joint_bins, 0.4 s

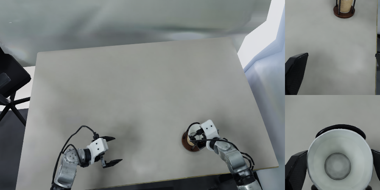R joints -43 -77 25 0 74 49 12, 357 -223 123, 68 35 -65, 45 -90 -1, 71. L joints -49 74 -23 -2 -54 33 -65, 300 112 187, 23 -84 -49, -96 -27 1, 81. Camera 71 17 1042, 47 -3 -88, -9 -100 -2

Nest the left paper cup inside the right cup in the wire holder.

128 128 128 127 130 129 125 255 128 128 128 128 128 128 128 255
